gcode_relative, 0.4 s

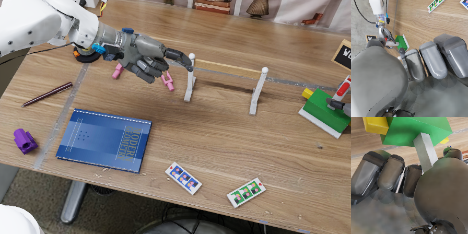R 664 -272 101, 41 57 -71, -83 56 -3, 51, tips -49 -133 237, -46 -194 236, -11 -138 135, 9 -142 131, 21 -151 119. L 520 133 298, -34 -94 -11, 37 -2 -93, 34, tips -54 149 229, -54 194 229, -18 148 133, 0 151 127, 13 162 117. Camera 28 57 903, 51 11 -86, 20 -98 0

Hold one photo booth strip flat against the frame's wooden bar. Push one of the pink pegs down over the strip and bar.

T1 G91 G1 X-0.2 Y0.1 Z0.6 A0.2 B0.1 C0.0 S53.9
T2 G91 G1 X0.0 Y0.0 Z0.0 A0.0 B0.0 C0.0 S30.4
T2 M100 (thumb) 1.0 1.7 -0.5
T2 M100 (index) 1.0 -2.2 -0.5
